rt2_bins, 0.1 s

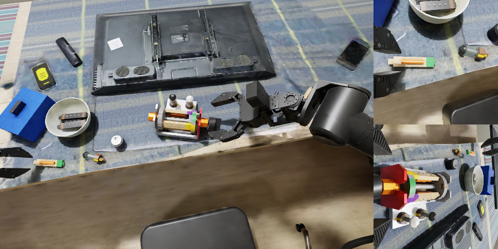R 439 -89 87, 24 75 -62, 96 -30 1, 100. L 403 502 65, 13 -29 -95, -96 22 -20, 31. Camera 184 30 691, 38 -7 -92, -17 -98 0

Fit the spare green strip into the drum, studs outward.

0 128 128 128 128 128 128 16 129 127 124 129 129 128 179
